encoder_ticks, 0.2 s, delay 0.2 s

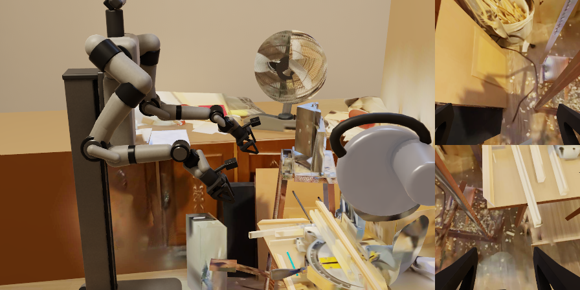R joints 42 15 8 -138 5 50 -2, 412 -244 124, 71 -5 -71, -6 -100 0, 49. L joints 6 15 -1 -97 1 40 0, 581 275 116, 72 11 -68, -4 -98 -20, 89. Torso joints 720. Base. Camera 213 -1810 894, 9 93 -34, 100 -10 0
2521,2217,2137,474,2105,2613,2024,49,2122,2224,2038,939,2060,2507,2043,89,720,0,0,2048

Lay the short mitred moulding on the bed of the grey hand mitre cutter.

2521,2217,2137,474,2105,2613,2024,49,2122,2224,2038,939,2060,2507,2043,89,720,20,-2,2060
